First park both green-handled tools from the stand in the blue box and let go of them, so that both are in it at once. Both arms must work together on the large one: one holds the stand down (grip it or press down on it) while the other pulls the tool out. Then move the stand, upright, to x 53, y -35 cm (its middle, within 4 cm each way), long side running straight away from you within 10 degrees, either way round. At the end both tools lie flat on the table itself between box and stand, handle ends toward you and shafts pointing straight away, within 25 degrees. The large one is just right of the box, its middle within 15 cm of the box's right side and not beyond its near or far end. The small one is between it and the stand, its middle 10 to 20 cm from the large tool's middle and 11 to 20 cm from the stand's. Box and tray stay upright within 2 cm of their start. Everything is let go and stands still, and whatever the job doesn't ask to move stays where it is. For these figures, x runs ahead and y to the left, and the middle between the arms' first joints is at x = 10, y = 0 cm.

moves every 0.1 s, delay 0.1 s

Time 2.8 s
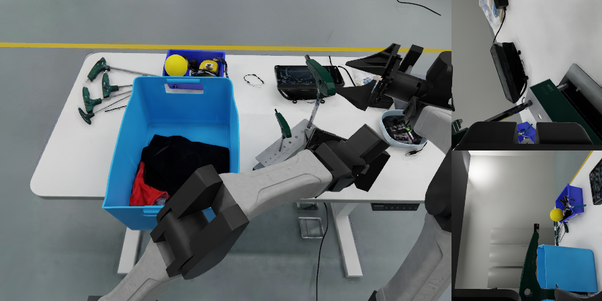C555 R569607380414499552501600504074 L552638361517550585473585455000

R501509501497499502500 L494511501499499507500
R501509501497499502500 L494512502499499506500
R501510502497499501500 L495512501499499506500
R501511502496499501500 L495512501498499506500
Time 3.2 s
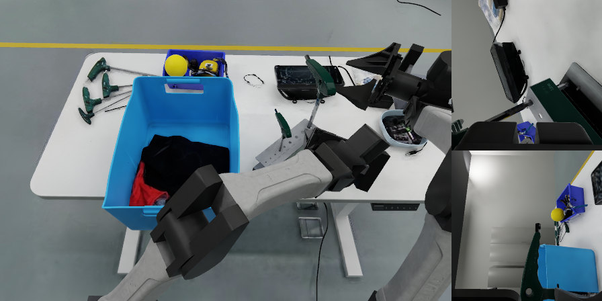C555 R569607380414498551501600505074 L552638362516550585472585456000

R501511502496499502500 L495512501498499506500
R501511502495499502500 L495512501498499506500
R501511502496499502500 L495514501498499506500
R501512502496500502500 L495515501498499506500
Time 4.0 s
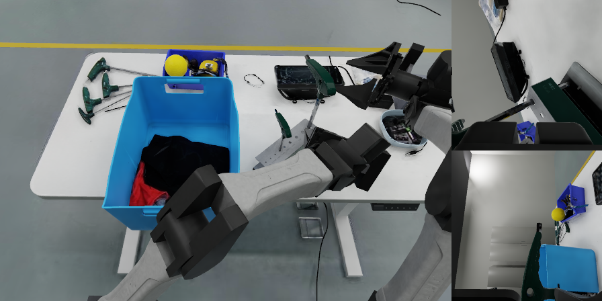C555 R569607380414498551501600505074 L552637362516550585472585455000

R501512502495500502500 L495515501498499505500
R501512502495500502500 L495514501498499505500
R501512502495500502500 L495515501498499505500
R501512502495500502500 L495515501498499505500
R501512502495500502500 L495515501498499506500
R501512502495500502500 L495514501499499505500
R501512502495500501500 L495514501499499505500
R501511502496500501500 L495515501498499506500
R501508501497500501500 L495515501498499505500
R501504500 L495515501498499505500
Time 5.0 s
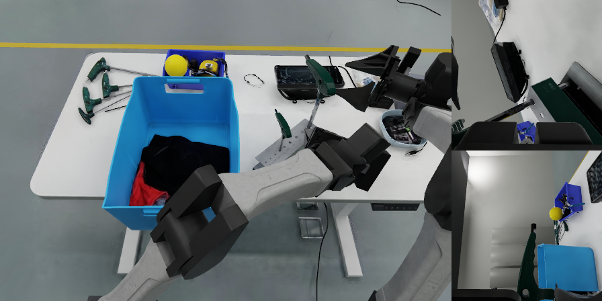C555 R570609380414499551500600502074 L552637362516550585472585455000

R500503500 L495515501498499505500
R500503500 L495515501498499505500
R492505504500501500500 L496521505498498505500
R484506508499503500500 L497527509498497505500
R477507511499504500500 L498532509499496505500
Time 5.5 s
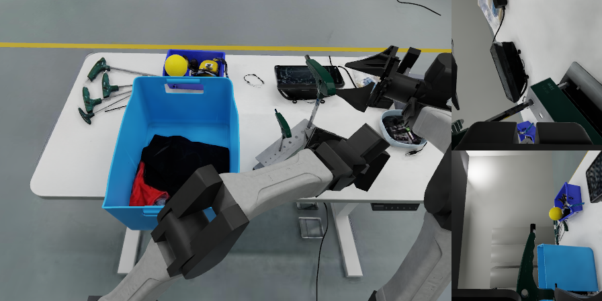C555 R569609380414499551500600502074 L552639362515550585471585455000

R472508513499504500500 L497532506499497504500
R471505514500503500500 L496528501500498502500
R474502515500503499500 L496524498
R481502514500504500500 L494525496
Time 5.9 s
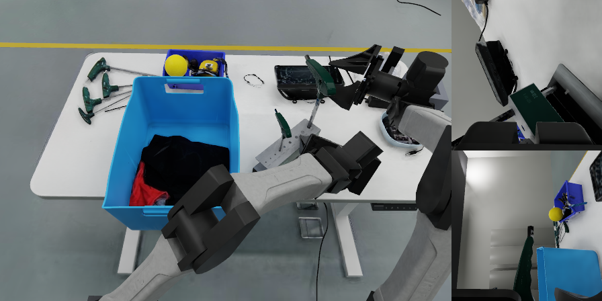C555 R560610383415500552500600501074 L551647364511552585469583454000

R486501514500504500500 L493531494
R493500511500503500460 L493530494496501502500
R498498509501502500460 L493530494494501504500
R500497506501502500460 L493530494493502505500
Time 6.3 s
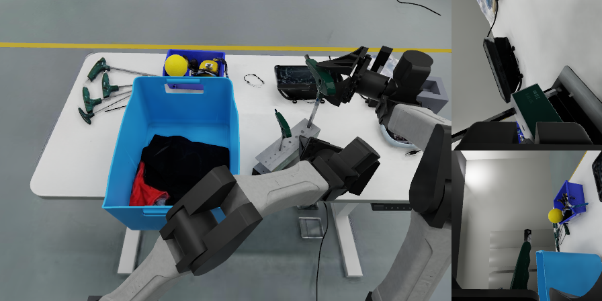C555 R556611386415500553500600500050 L551647364512545588474587459000

R500500505501502499461 L493530494493502505500
R500505504498502500471 L493530494492502505500
R500505504498502500472 L493530494492502506500
R500505504498502500472 L492530494492502506500
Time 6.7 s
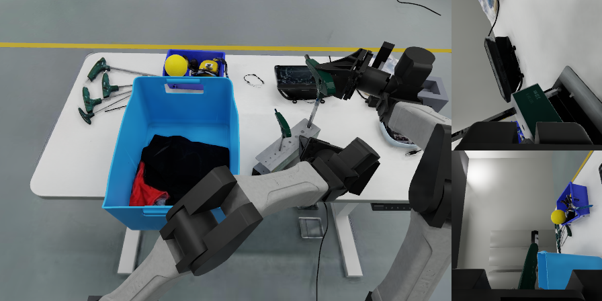C555 R556609386415499553501600502029 L551647364512545589475588459000

R500505504498502500472 L493530494492502506500
R500505504498502500490 L492530494492502506500
R500505504498502500490 L493530494492502506500
R500505504498502500490 L493530494492502506500
R500505504 L492530494492502506500
R500505503 L493530494492502506500
R500505503 L493530494492502506500
R500505503 L493530494492502506500
R500505503 L493530494492502506500
R501495498502502501490 L492530494492502506500
R501486493506502502490 L493529494492502506500
R501467491508502503490 L493529494492502506500
R501449489508501503490 L493529494492502506500
R501430488507500502490 L493530494492502506500
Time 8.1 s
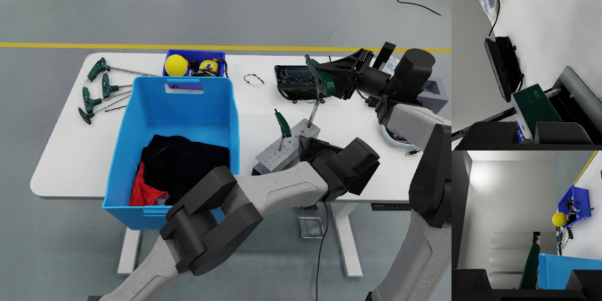C555 R556609386416498554500600504028 L551647364512544589475588459000

R501410488507500502490 L493529494492502506500
R500390488508500502490 L493530494492502507500
R499374485510499501475 L493530493492502507500
R498391480512499501478 L493530492491502507500
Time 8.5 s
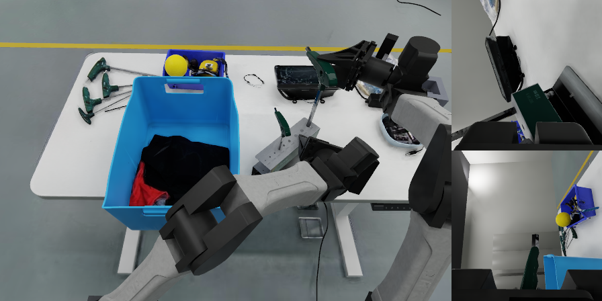C555 R556601389416499555499600499023 L551647365512544589475588460000

R498414477512499500478 L494529491492502507500
R497443477511499499478 L494529491492502507500
R498464483507498500490 L494529491492502507500
R499471485506498500490 L494529491492502507500
